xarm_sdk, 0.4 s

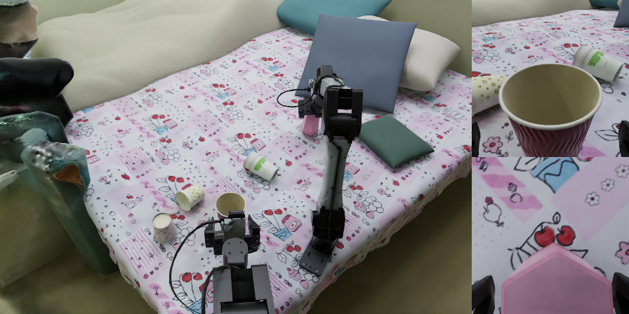R 243 -686 69, 28 -37 -89, -84 -55 -4, 84. L 234 -91 106, 59 -80 -13, -80 -59 0, 98. Camera -64 360 901, 37 -60 -71, -85 -53 0
right.set_servo_cartesian([242.9, -686.2, 68.7, -177.6, -27.3, -57.9])
right.set_gripper_position(731)
left.set_servo_cartesian([234.5, -90.5, 106.1, -178.8, -82.4, -54.8])
left.set_gripper_position(845)

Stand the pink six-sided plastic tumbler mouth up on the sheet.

right.set_gripper_position(709)
left.set_servo_cartesian([233.6, -89.4, 101.2, -177.3, -81.3, -56.3])
